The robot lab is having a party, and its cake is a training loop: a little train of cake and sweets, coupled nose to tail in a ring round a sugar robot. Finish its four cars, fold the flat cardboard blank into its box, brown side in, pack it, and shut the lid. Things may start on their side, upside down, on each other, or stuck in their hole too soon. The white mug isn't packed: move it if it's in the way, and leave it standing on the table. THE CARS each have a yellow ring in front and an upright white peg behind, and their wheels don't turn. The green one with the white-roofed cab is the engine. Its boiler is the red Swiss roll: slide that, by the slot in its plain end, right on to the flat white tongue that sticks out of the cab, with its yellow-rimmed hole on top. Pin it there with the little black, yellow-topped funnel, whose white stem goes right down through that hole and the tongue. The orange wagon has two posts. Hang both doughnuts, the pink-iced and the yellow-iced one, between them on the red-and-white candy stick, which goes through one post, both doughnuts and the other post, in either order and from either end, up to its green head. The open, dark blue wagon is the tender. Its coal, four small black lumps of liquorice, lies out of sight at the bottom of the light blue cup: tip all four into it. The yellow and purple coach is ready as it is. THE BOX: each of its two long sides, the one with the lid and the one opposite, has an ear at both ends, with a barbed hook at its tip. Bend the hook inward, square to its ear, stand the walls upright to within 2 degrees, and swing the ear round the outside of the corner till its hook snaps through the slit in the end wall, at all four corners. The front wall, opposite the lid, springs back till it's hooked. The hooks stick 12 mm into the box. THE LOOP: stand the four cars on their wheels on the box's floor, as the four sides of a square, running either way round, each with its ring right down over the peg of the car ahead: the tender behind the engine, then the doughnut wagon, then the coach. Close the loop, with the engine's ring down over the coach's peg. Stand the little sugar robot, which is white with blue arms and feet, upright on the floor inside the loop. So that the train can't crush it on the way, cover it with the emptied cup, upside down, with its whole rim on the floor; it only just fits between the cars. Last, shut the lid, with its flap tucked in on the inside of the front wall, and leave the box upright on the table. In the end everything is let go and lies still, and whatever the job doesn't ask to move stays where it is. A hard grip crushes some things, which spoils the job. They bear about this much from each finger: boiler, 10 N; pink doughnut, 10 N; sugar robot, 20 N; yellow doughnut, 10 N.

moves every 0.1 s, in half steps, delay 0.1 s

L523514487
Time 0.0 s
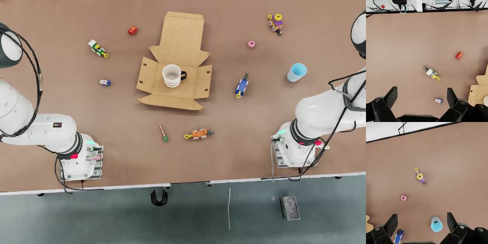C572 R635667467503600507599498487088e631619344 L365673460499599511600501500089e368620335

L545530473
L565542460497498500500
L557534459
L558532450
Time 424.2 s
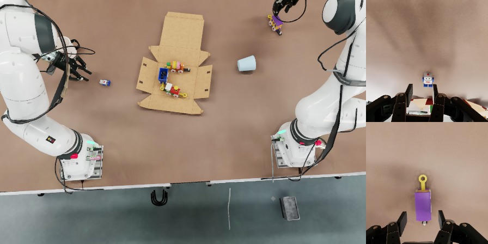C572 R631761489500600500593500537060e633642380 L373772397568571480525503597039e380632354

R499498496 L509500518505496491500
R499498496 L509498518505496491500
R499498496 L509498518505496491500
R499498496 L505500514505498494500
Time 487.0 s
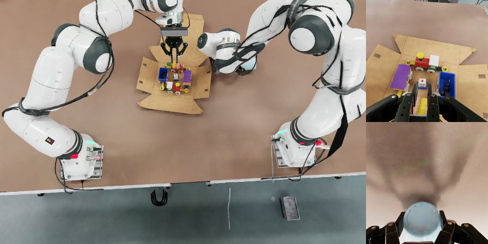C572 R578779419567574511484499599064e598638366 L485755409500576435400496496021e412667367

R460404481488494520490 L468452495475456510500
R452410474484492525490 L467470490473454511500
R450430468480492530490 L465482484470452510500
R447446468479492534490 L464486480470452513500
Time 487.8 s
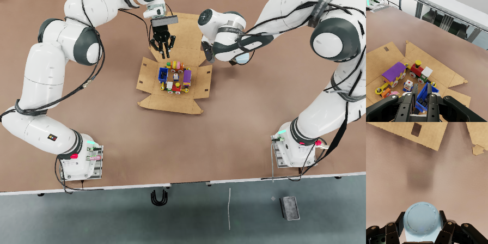C572 R561760416547588505476507597064e606628355 L474749410519560422413474459020e403664371

R436474473479488539490 L462486481473450514500
R435472475481490538490 L465488484475448514500
R435472475481490538490 L465492484475448514500
R433474476481490538490 L463492485475448514500
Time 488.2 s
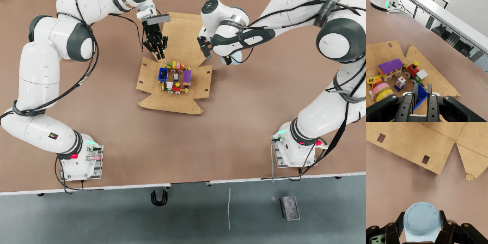C572 R550757413531595498469512594064e608626353 L469748409530552420426460446020e397660371

R433474479482488539490 L463494485475448514500
R431474480482488539490 L465494487475446514500
R431474483482490539490 L465496487477446516500
R431474483482490539490 L463496488477446516500
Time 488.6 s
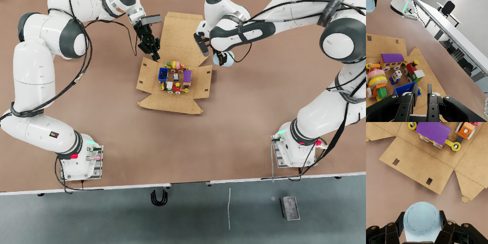C572 R540754410514598490461515591064e610625352 L463749408544545422443446438020e393655370

R428474485482490539490 L463496488477446516500
R426474486482490539490 L464494490477446516500
R423476489482490539490 L463496491477444516500
R419478490482490539490 L463498491477444516500
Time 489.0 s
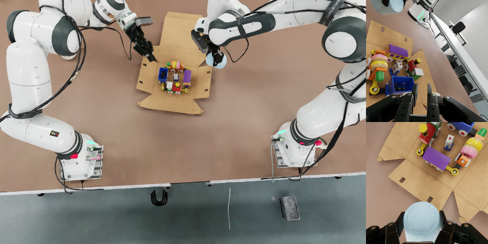C572 R531752407498598481454516587064e611625353 L458751408556539427463434435020e389651369

R415482492481490540490 L460498491478444517500
R411486493481490540490 L460498491476444518500
R411490496479490542490 L460500491476444518500
R409492497479492542490 L458500492478444517500
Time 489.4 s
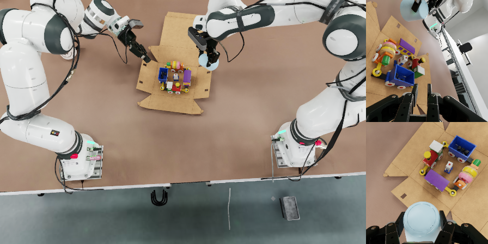C572 R521749403484595473446515583064e612626355 L453752407568537437484423439020e385646366

R409492497477492543490 L458502492478444517500e464442454
R406490497477492543490 L457502493478444517500
R406488497479492544490 L455502494476444518500
R406488500479492544490 L457502493476444518500
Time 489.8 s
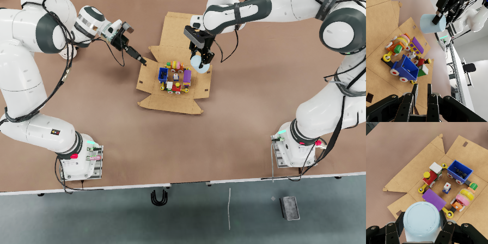C572 R511748401471588462439513578064e612630362 L448755407578536448505415448020e382641363

R406488500479494544490 L457504493476444518500
R407488501479494544490 L454508493476444518500
R410490501479494542490 L451512492478444520500
R414490503481496540490 L451514492478444520500
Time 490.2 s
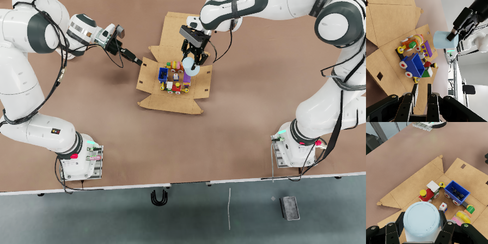C572 R500748398460578453433510573064e612636370 L443758407584538462524410463020e379637360

R418494505481496538490 L448520492478444520500
R421494506481498538490 L448524492478444520500
R433494509483500533490 L455530492482454516500
R445492510486500528490 L463532491489464511500
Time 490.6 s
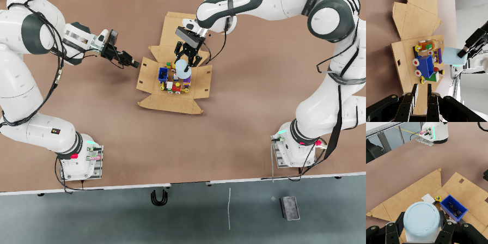C572 R493750396453570446429506570064e611642377 L438762407587542474537410479020e378634357

R457490513490502523490 L471530492493474508500
R463484514492504519490 L475528497496478505500
R467480513493504518490 L477526500496482505500
R470480510493504518490 L478526502498482504500
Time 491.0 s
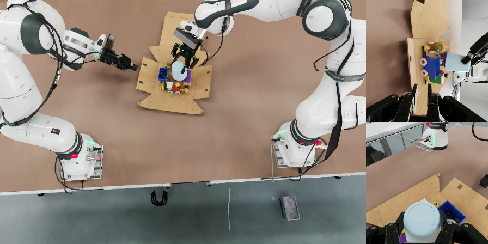C572 R488753396450564442427504568064e611648382 L436766406588544481543410488020e377634356

R471480512493504518490 L478528502498484504500
R473482511494504515490 L478528502498484504500
R471482512494504515490 L477528500498484504500
R474482512494504515490 L478524502498484504500
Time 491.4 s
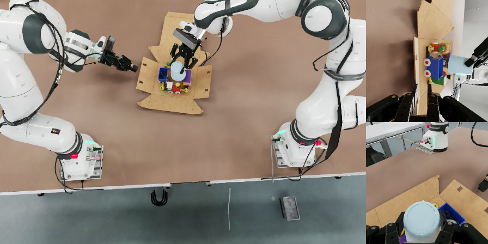C572 R487753395449563441426503568064e610650383 L435769406588545482544411490020e378635357

R474480512494504515490 L480518503501486504500
R477480513495504514490 L480512503502488503500
R479478512494506512490 L481508505502488503500
R480478513494506512490 L481508505502488503500
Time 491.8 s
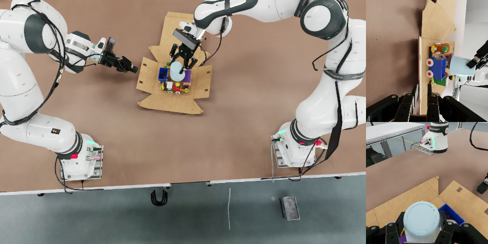C572 R486753396448562441426503567064e610651384 L435771406588545483544411492020e378636358

R480478513496506511490 L481508505502488503500
R484482512497504510490 L482506499502490503500
R490488510498504507490 L488502494503494500500
R495496506 L494498495
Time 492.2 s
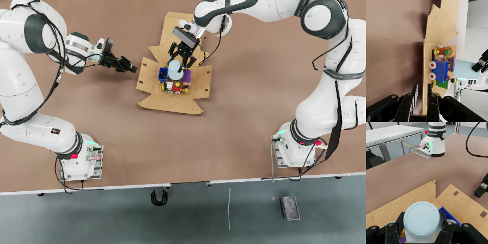C572 R484751397445559441427501569064e611652384 L433773407588546487546411494020e378636358

L498494497
L500492500
L501490502
L500492500
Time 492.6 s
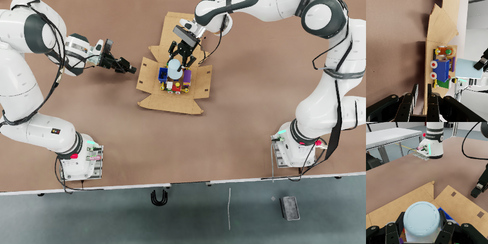C572 R484751397443557441428500569064e612653385 L432773406588546488546411494020e377636358

L502494499
hold
hold
hold
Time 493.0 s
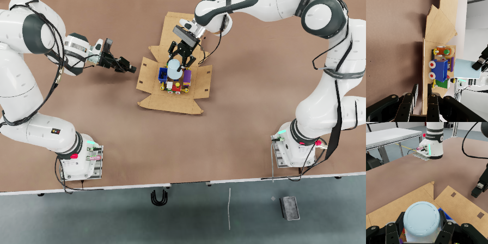C572 R483750397443557441428500569064e612653385 L433772406588546489546411493020e377635357

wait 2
R503506498
R503512498
R503516498
R504522499
R504526499500498500490
R504526499
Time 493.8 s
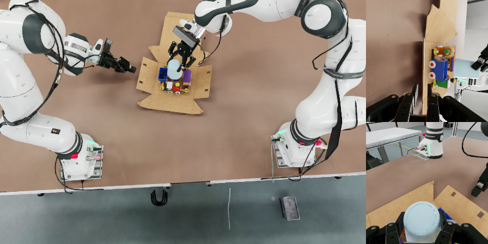C572 R483751397443557441428500570064e611653385 L433772406588546489546411493020e377635357

R503522500
R502516499
R500512500
R501508502
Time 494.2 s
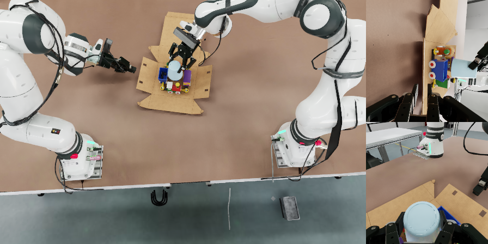C572 R484753397443557441428500569064e611654386 L433772406588546489546411493020e377635357

R501508502
R501508502
R501506502
R498504501
hold
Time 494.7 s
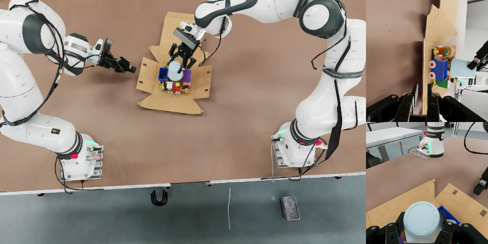C572 R484754397443557440428500569064e611654386 L433772406588546489546411493020e377635357

hold
hold
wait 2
R501508502
R503516500
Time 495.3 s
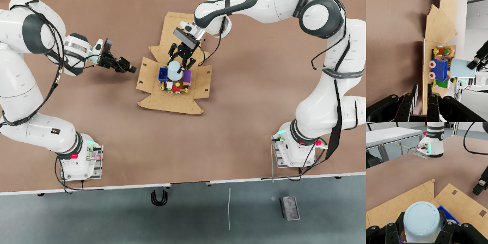C572 R484754397443557441428500569064e611655386 L433772406588546489546411493020e377635357

R503520500
R502524499
R500524500
R500522500
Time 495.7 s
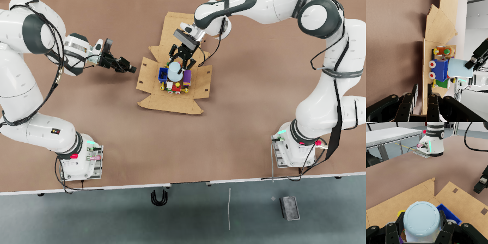C572 R484757397443557440428500569064e611656387 L433772406588546489546411493020e377635357

R500516500
R501516502
R501516502
R501514502
